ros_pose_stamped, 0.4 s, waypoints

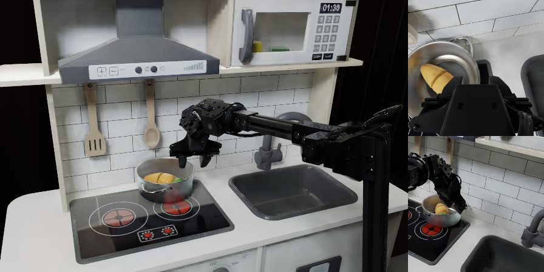R 418 61 74, 53 -12 -84, -24 -97 -2, 31. Camera -201 334 410, 83 -40 -38, -42 -91 3
pose: {position: {x: 0.4177, y: 0.0607, z: 0.0743}, orientation: {x: 0.951, y: -0.120, z: 0.284, w: 0.027}}
gripper: {position: 0.0313}

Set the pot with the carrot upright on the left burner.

pose: {position: {x: 0.4259, y: 0.0546, z: 0.0423}, orientation: {x: 0.952, y: -0.125, z: 0.279, w: 0.027}}
gripper: {position: 0.0000}
